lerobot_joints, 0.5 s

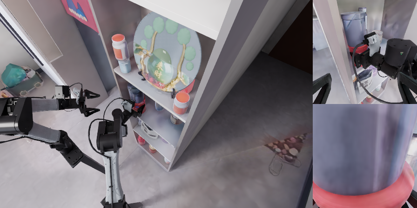R joints 49 153 79 71 42 0, 468 140 82, 99 11 -3, 11 -99 3, 87. L joints 45 80 24 0 77 55, 275 260 186, 77 -60 -19, -61 -79 1, 98. Camera 138 -305 921, 40 35 -85, 66 -75 0
{"right_j1.pos": 48.9, "right_j2.pos": 153.2, "right_j3.pos": 79.2, "right_j4.pos": 71.2, "right_j5.pos": 42.5, "right_j6.pos": 0.0, "right_grip.pos": 89, "left_j1.pos": 44.6, "left_j2.pos": 80.0, "left_j3.pos": 24.0, "left_j4.pos": 0.0, "left_j5.pos": 76.8, "left_j6.pos": 54.9, "left_grip.pos": 100}

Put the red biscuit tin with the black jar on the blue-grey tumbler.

{"right_j1.pos": 49.0, "right_j2.pos": 151.8, "right_j3.pos": 79.1, "right_j4.pos": 71.8, "right_j5.pos": 42.6, "right_j6.pos": 0.3, "right_grip.pos": 76, "left_j1.pos": 44.6, "left_j2.pos": 80.0, "left_j3.pos": 24.0, "left_j4.pos": 0.0, "left_j5.pos": 76.8, "left_j6.pos": 54.9, "left_grip.pos": 100}
